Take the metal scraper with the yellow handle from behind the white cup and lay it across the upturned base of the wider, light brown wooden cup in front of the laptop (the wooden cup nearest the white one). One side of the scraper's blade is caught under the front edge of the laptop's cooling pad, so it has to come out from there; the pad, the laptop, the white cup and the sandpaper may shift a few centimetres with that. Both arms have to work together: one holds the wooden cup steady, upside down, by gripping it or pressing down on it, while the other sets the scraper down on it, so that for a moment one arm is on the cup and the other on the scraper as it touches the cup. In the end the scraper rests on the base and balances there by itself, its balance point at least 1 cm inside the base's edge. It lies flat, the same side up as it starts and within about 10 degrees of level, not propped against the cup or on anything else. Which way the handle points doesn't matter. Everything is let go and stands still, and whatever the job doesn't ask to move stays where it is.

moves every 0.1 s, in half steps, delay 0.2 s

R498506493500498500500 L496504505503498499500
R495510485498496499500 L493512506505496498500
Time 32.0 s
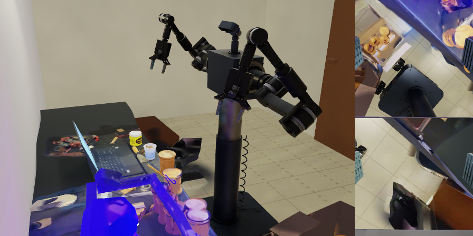C520 R465627816473596492417481552086 L551626581474596490415482549086

R490522469497492497500 L484520513510492497500
R486532457497488497500 L477528521514490497500
R484542441495484496500 L467538531518488496500
R481550429493482495500 L463544537521484495500
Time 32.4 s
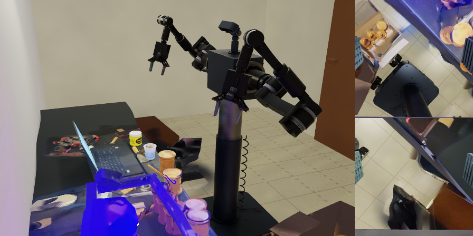C520 R463632809475596488413483546086 L548629585476597495412480543086

R479560418493478495500 L458550544525482495500
R476564410493474495500 L452556548528480493500
R475570401494472493500 L449560551529478491500
R472576396494472493500 L446564555531478492500
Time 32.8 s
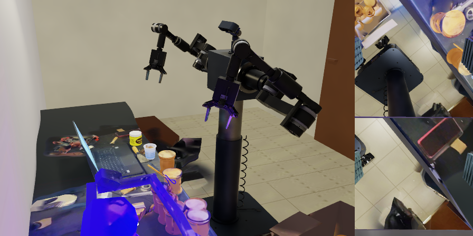C520 R459644791480596480406487530086 L538639595479597511406477526086

R473580390494470493500 L445568556533478493500
R473580388492468493500 L442570558533476493500
R471580387492468493500 L440568559533474493500
R470582386495470492500 L442568559533476491500
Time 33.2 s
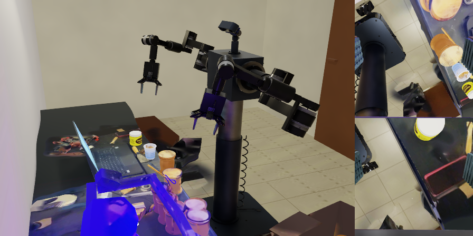C520 R453660767491595471401492507086 L526653608480593530403478503086

R471578387494470493500 L445568556533476491500
R474576390492470493500 L445566556533476493500
R474572397492472493495 L449564551528478493500
R476570404494474493495 L450562548526478493500
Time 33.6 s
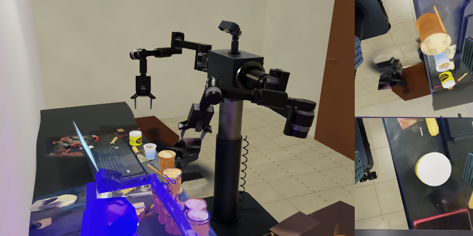C520 R446676743503593465402497483086 L513666622477584549403485480086

R476560416495478496500 L457554542525482495500
R477554423495482496500 L463552537524484494500
R484544434496484494500 L467542531519486494500
R488538446498486495500 L474536524514488497500
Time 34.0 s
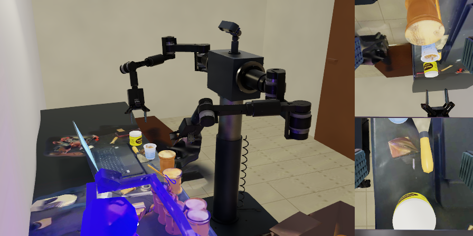C520 R442689724513592462406499465080 L503676632473574561407495465086

R490526464499492497500 L482528515510490497500
R493516478498496499500 L491520507505494498500
R496508492 L496512499
R496504500 L500508496
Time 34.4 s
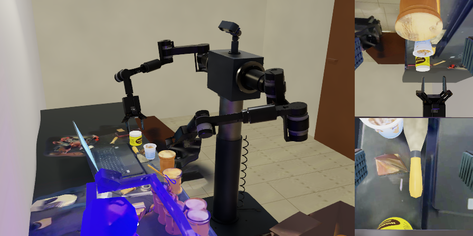C520 R440695714518590461410500457080 L498681637470569566409500458086

R494500504 L500506494
R495500502 L500506494
R495500502 L500508494
R496500505 L500506494
R497500503 L501504496
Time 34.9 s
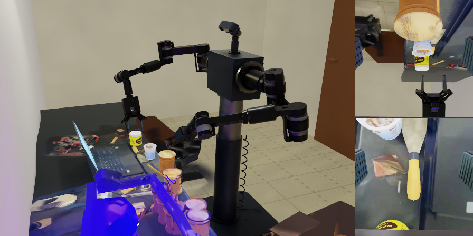C520 R440695714519590461410500457080 L498681637470569566409500458086

L501502496
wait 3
R499512504500500500494
R498524506500502500494
R497542509502502501480
R493556512502504501485
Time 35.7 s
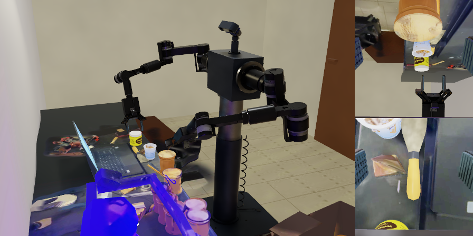C520 R439698715518590461409500458074 L498682637470569566409500458086

R495560513500504500478
R495562513500504500490
R496548511501502498486
R499532508501502498495
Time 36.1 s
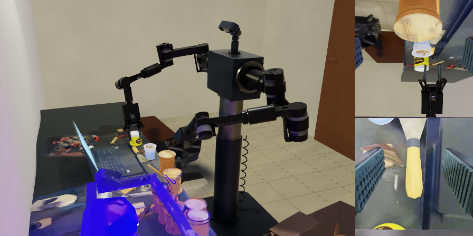C520 R438710717517591461408500460044 L498682637470569566409500458086

R501516503
R500504500
hold
hold
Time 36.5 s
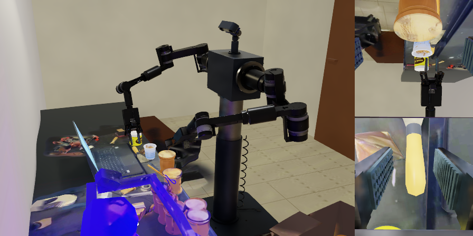C520 R438714718517591461408501461039 L498682637470569566409500458086

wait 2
R495512507
R493526514
R497528509
R501526503
R506518500
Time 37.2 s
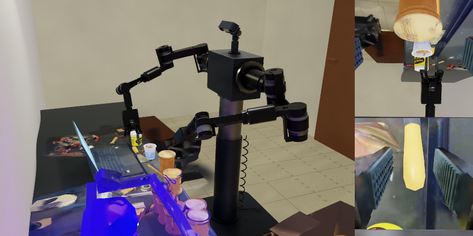C520 R436718720517591461408501462039 L498682637470569566409500458086

R508510503
R507506505
R507502505
R509500503
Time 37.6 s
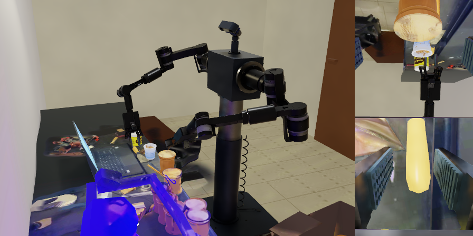C520 R438721720517591461408500461039 L498682637470569566409500458086

R509500505
R509502505
R511502506
R512500507
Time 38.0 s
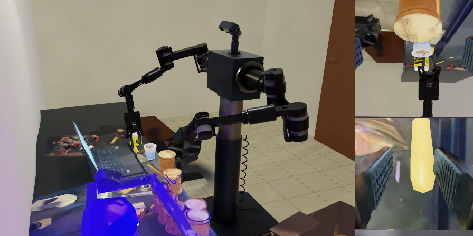C520 R440721721517591461408500461039 L498682637470569566409500458086

R511500506
R501502503
R492504497
R495508496
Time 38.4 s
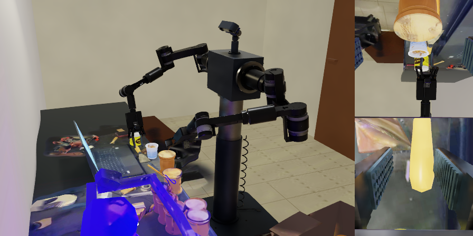C520 R442721722517591461408501461039 L498682637470569566409500458086

R501514498
R500514500
R500512500
R501506498500502500492
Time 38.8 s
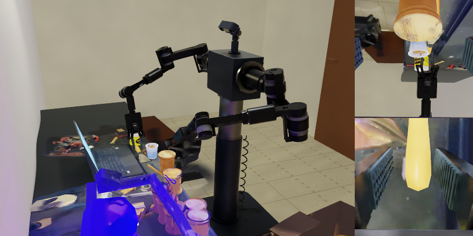C520 R441724722517591461408501462039 L498682637470569566409500458086

R501502498500500500492
R500500500500500500484
R500500500500500500484
R500500500500500500484
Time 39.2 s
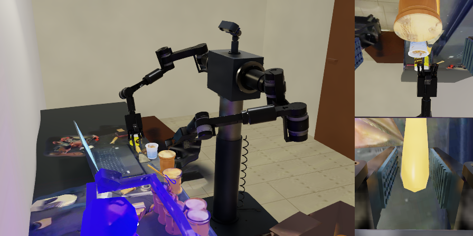C520 R441725722516591461408500462026 L498682637470569566409500458086

R500500500500500500485
R500500500500500500492
R500500500500500500492
R500500500500500500492
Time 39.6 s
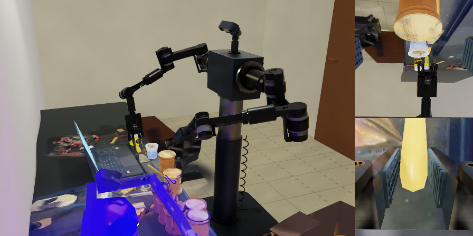C520 R441725722517591461408500462025 L498682637470569566409500458086

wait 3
R500496500
R500492500
R500484500
R500480500
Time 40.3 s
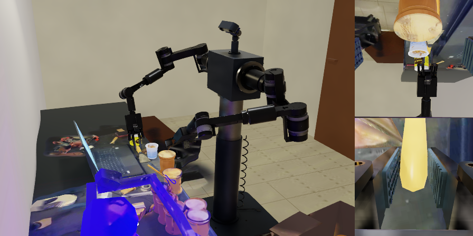C520 R441724722517591461408501462025 L498682637470569566409500458086

R496472499
R492464497
R485452494499502502490 L499502502500500500495
R479442492499504502490 L499504504500500500495
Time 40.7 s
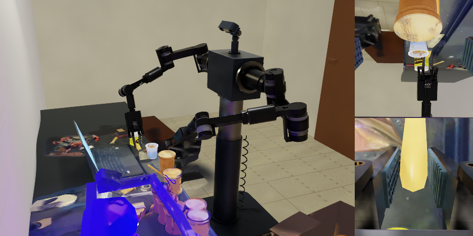C520 R440718722517591461408501462025 L498682637470569566409500458086

R481438493500506500490 L498504506500500500488
R485436494500506500490 L497506508500500500492
R500436487500508500490 L496508511500500500484
R511434481500512500490 L497510514500500500489
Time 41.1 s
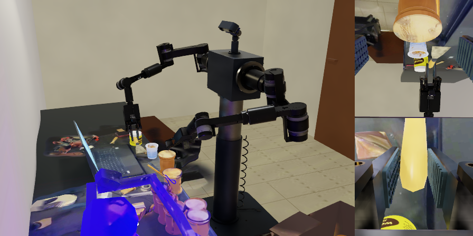C520 R437706720515591461406500465025 L498682638469569565409500458073

R524440469499516502490 L496512516500500500479
R535444457499520502490 L494514515500500500488
R541464453500520500490 L494514517500500500479
R543484452500520500490 L494514517501500498488
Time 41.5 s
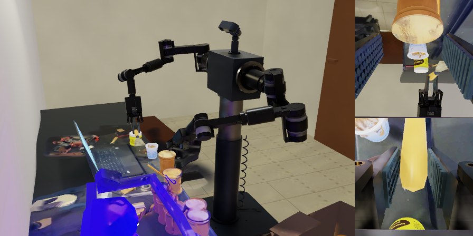C520 R442693714510591459402501478025 L497685640469569565409500458047

R553494443499520502490 L496514518501500498479
R562498436499522502490 L495514519500500500488
R571500430499524502490 L494514517500500500481
R576500426499524502490 L494516517500500500491
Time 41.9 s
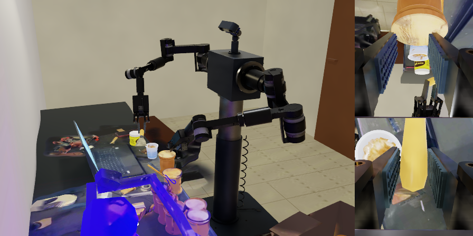C520 R453691702502591458400501497025 L495688644470569565410500457019

R580500423499524502490 L496516518500500500490
R582498422499524502490 L496514516
R578498427499522502490 L495512513500500500492
R573500429499518502490 L496512511
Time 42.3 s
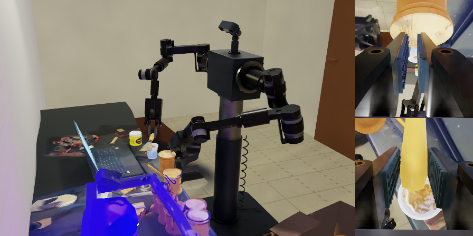C520 R470691686493591458402501519025 L494691648470569565409500458003

R560500441500516500490 L497512509
R553498449500512500490 L495512509
R541504458499510502490 L495512509
R535510464499510502490 L497512509
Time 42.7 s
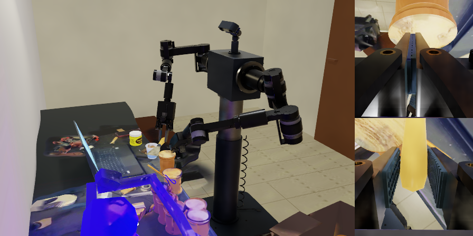C520 R483690673488590459405501532025 L493693650470569565409500458000

R529516468500508500490 L497512508
R527520472500508500490 L497510508
R520518480500506500490 L498508506
R513514488 L499506504
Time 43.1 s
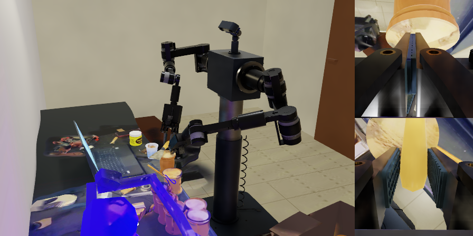C520 R489693666484590460408501539025 L493696651470569565409500458000

R505506493
R503500499
hold
hold
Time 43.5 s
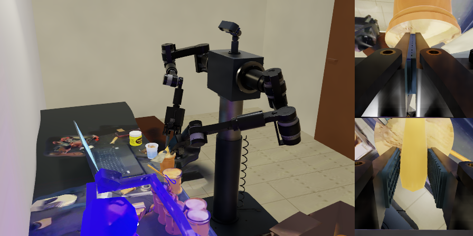C520 R490695664484590460408501539025 L492697652470569565409500458000

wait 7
L500506500
L500508500
L500506500
hold
hold
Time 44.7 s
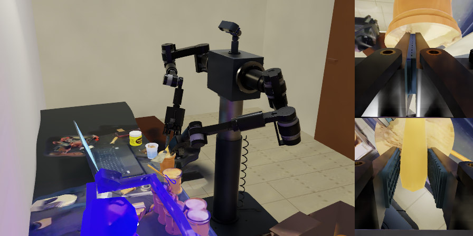C520 R491695664484590460408501539025 L492698652470569565410501457000

L500502500
L500504500
hold
hold
hold
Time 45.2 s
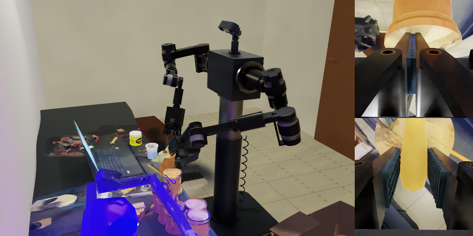C520 R490695664483590460408501539025 L492698652470569565410501457000

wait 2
R500502500
R500504500
R500506500
R500506500
R500504500
R500504500
R500504500
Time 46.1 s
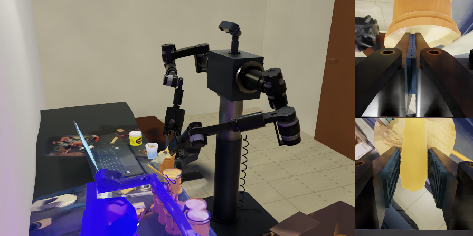C520 R491696665484590460408500539025 L492698652470569565410501457000

R500504500
R501506498
R501506498
hold
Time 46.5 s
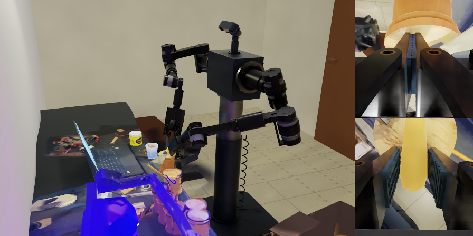C520 R490697664483590460408500539025 L492698652470569565410501457000

hold
hold
R500498500
R499496502
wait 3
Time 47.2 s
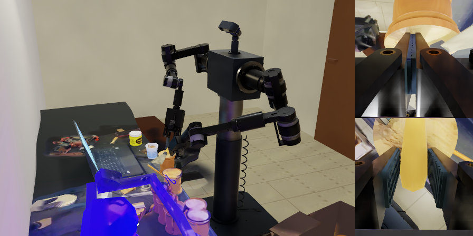C520 R491697664484590460408501539025 L492698652470569565410501457000

R500500500500500500520
R500500500500500500520
R500500500500500500516
hold
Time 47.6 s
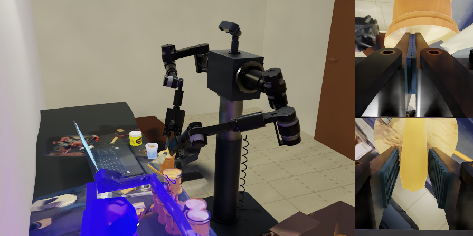C520 R491697664484590460408501539040 L492698652470569565410501457000

hold
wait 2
R500490500 L503496499
R502482501 L504490495
R501470503 L504480489
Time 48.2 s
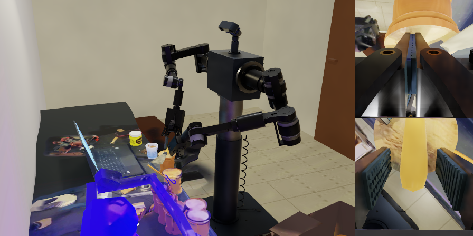C520 R491696664484590460408501539042 L492698652470569565409500457000

R500462504 L506472485
R500458506 L510470480500500500514
R501458509 L511472476500500500507
R498452516500500500511 L515468465500500500526
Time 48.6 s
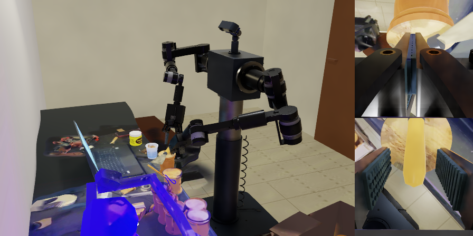C520 R491689665484590460408501539042 L494693648470569565409500458000

R494446521500500500511 L521464454500500500520
R493446525500500500518 L523464449500500500540
R495448526499500502512 L523464449500500500532
R495460519499500502513 L516472461500500500535
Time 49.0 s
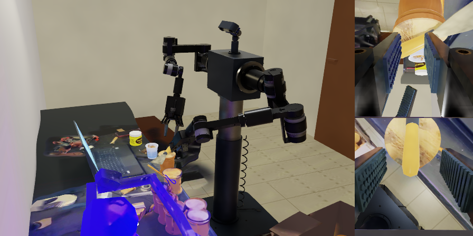C520 R491678670484590460408501539055 L498686640470569565409500458032

R495472513500500500508 L510482472500500500520
R498486506500502500505 L505492487500500500511
L501498496
hold
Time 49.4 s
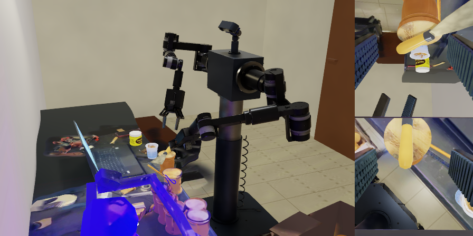C520 R490672673483590460408501540066 L500682634470569565409500458065

hold
hold
hold
hold
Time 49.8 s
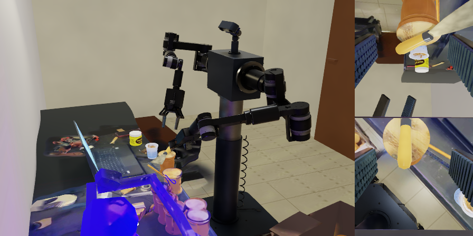C520 R490672673483590460408501540066 L500682633470570565409500458065

hold
hold
hold
hold
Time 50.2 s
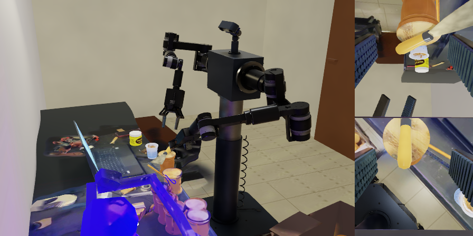C520 R490672673483590460408501540066 L500682633470570565409500458065

hold
hold
hold
hold
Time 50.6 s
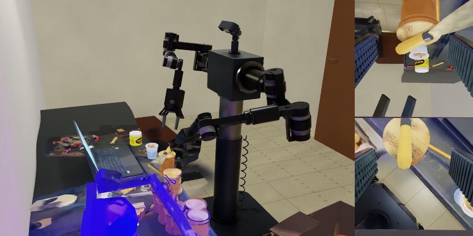C520 R490672673483590460408501540066 L500682633470570565409500458065

done
